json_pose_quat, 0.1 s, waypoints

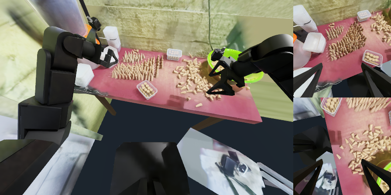R 468 -241 164, 16 36 -92, 92 -40 1, 99. L 591 206 194, 59 -34 -73, -50 -86 0, 99. Base. Camera 218 26 465, 51 0 -86, 0 -100 0
{"right": {"position": [0.468, -0.241, 0.164], "rotation": [0.106, -0.818, -0.539, -0.170], "gripper": 0.099}, "left": {"position": [0.591, 0.206, 0.194], "rotation": [0.095, 0.899, -0.243, 0.353], "gripper": 0.099}, "base": [0.000, 0.000, 0.000]}

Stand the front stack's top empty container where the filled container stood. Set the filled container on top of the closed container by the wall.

{"right": {"position": [0.469, -0.241, 0.165], "rotation": [0.105, -0.818, -0.539, -0.170]}, "left": {"position": [0.591, 0.205, 0.194], "rotation": [0.093, 0.900, -0.241, 0.352]}, "base": [0.019, -0.007, 0.005]}
